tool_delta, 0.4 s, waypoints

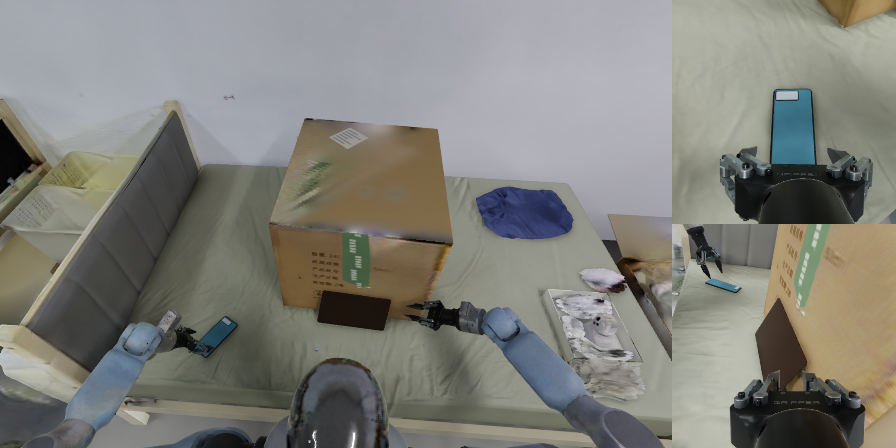R 261 1052 567, -73 54 42, 36 -23 91, 30. L -444 1201 527, 28 88 39, 81 0 -58, 95. Camera 1241, 1 74 67, 100 -2 0

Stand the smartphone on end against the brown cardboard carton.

R500500500500500500501 L498500518499499500501
